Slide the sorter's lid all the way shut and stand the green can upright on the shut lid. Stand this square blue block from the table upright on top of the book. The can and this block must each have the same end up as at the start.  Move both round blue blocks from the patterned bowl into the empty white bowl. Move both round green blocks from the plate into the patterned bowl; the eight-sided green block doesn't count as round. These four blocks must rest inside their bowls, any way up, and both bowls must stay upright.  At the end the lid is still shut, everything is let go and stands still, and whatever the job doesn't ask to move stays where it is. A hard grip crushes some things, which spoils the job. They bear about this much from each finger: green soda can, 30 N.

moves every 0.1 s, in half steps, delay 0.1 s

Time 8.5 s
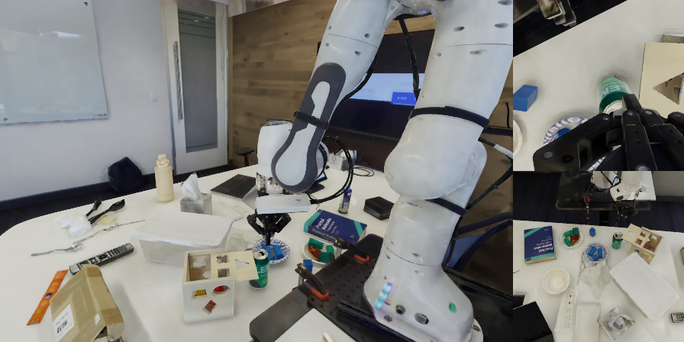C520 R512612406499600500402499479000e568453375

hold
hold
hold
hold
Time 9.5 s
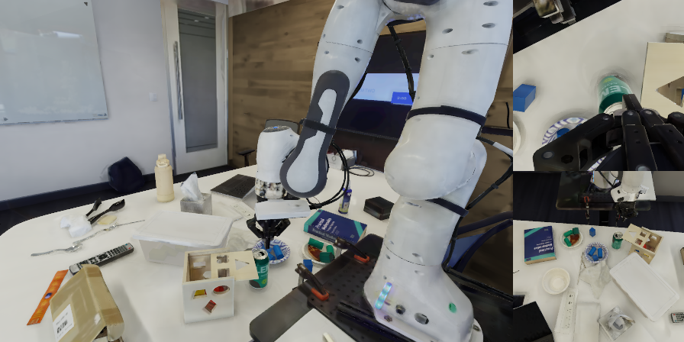C520 R512617406499600503402500478000e563456382

R490608494496504498500
R464588492
R440568491
R420540492
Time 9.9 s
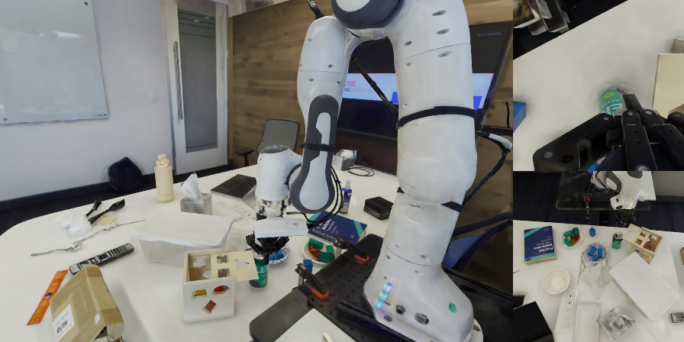C520 R510628404499600500402499480000e553462391

R416522494
R432510495
R444506494
R456504496
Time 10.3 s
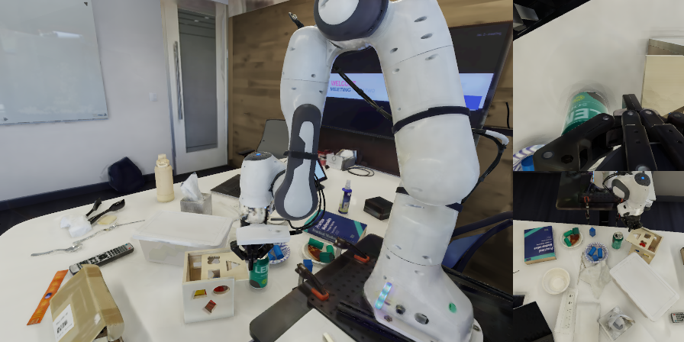C520 R498632403497600500402498479000e545467392

R462504496502502494500
R468504495502502494500
R474504495502502494500
R484504497502502494500
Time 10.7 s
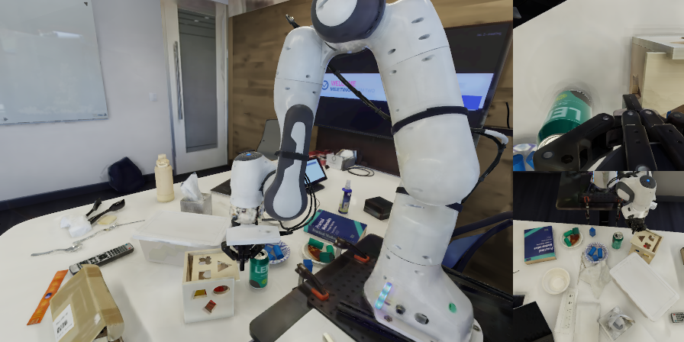C520 R493632402497600500402497479000e544468392

R486504497502502494500
R488502495502502494500
R486502495502502494500
R484502495502502494500
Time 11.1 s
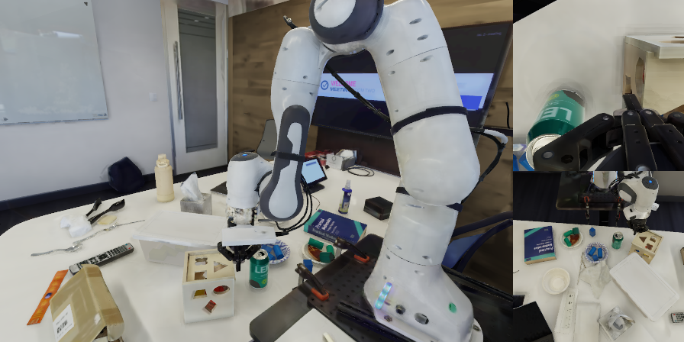C520 R490632402497600500402497480000e543469392

R490502494502502492500
R494502496500502492500
R498502498500502494500
hold
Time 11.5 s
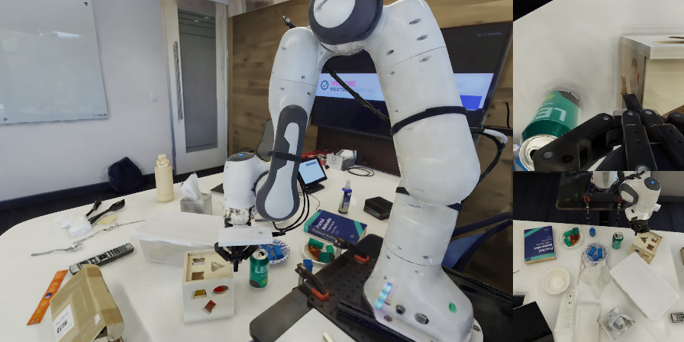C520 R489632401498600500402498480000e542469392

hold
hold
hold
hold
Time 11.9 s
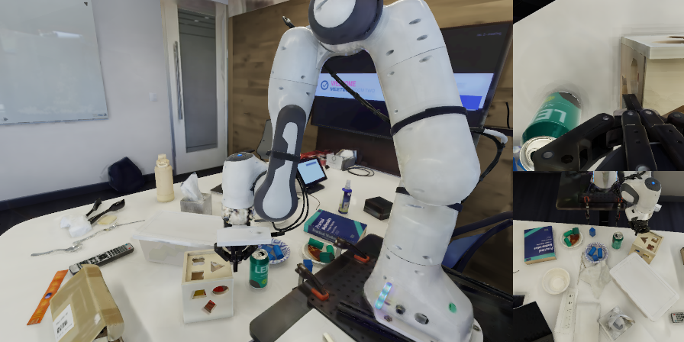C520 R489632401499600500402499482000e542469392

hold
hold
hold
hold
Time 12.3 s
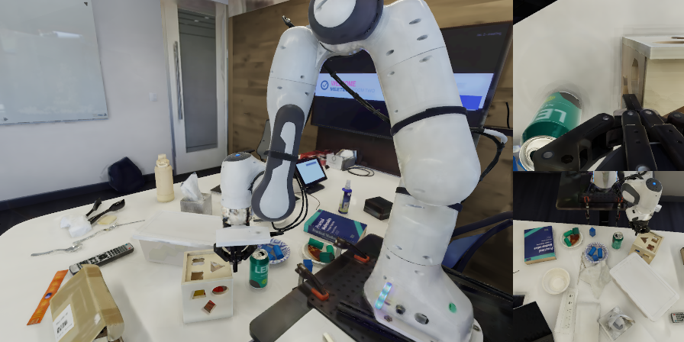C520 R489632401500600500402500481000e542469392

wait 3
R508482504
R514464505
R524440509502502500500
R537420512502506500500
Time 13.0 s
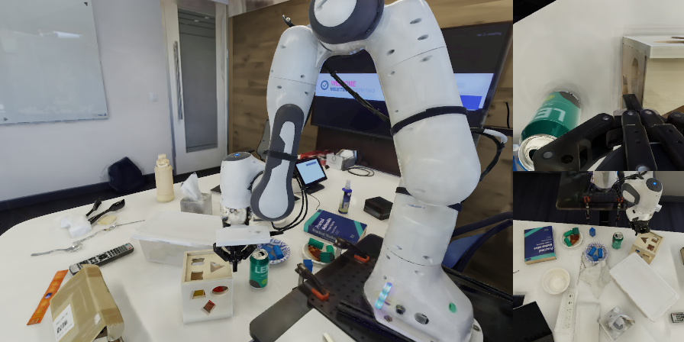C520 R488632401500600500402500480000e543468391

R555416526502510500500
R572422539502512500500
R582442552502514498500
R583460556500514498500
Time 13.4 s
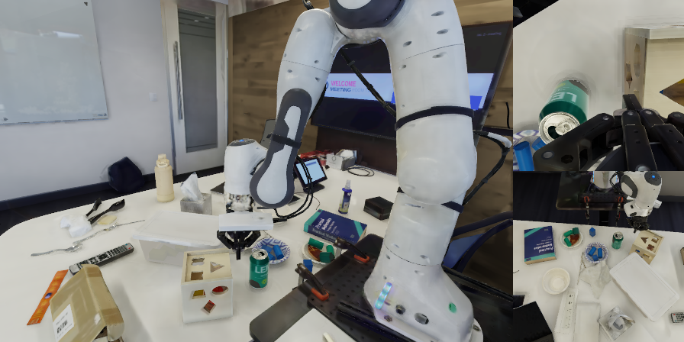C520 R493622407499600500401500486000e551463389

R566474541500510498500
R558484533500510500540
R549490528500508500540
R545490526500508500540
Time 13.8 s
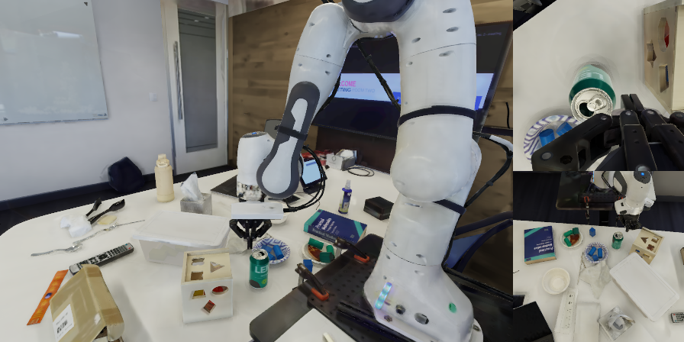C520 R500620414500600500400500491013e556460390

R541490526502506500540
R535490520502506502540
R533490517502504502540
R531490517502504502537
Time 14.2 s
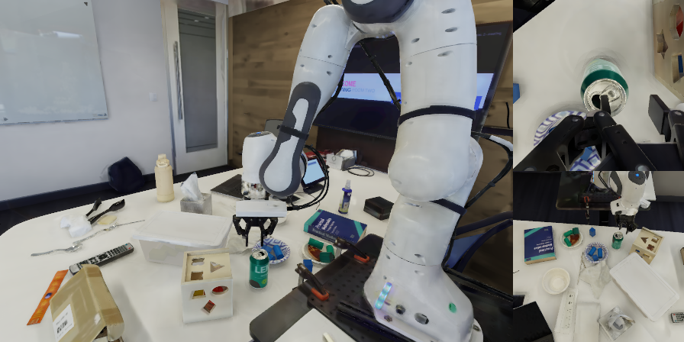C520 R503621417501600500400501494052e557460391

R531490517502504502527
R531490519502504502518
R531492519502504502508
R527492515
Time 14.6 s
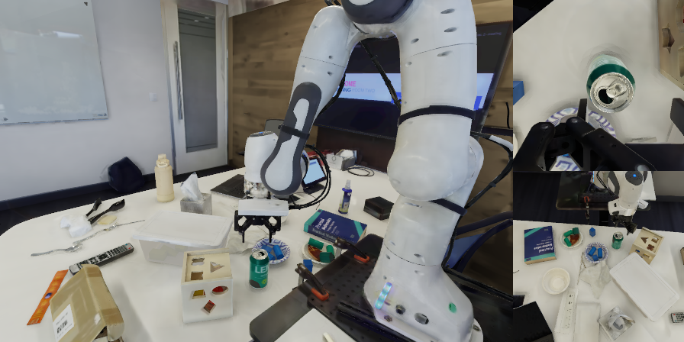C520 R505621419501600500400501495079e558460391

R522492509
R518490503
R518490501
R518490501
